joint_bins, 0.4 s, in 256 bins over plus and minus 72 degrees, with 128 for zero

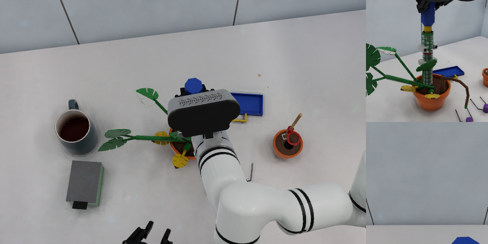R joints 59 110 -135 -109 0 100 79, 447 -35 256, 82 7 -57, 8 -100 -1, 30. L joints 54 -105 147 120 -7 -8 20, 221 57 149, 75 -43 -50, -50 -86 0, 29. Camera 102 23 1030, 35 -4 -94, -11 -99 0

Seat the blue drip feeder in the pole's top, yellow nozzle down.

129 127 123 130 129 126 133 0 128 128 128 128 128 128 128 120
